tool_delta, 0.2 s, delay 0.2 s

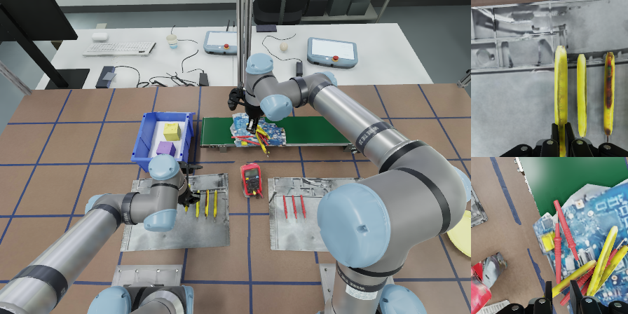R 61 751 555, 0 100 0, 33 0 95, 21. L -200 858 286, 0 100 0, 100 0 -1, 10. Camera 930, -1 87 50, 100 1 0

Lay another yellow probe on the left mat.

R505502499500500499501 L494498503500501498490
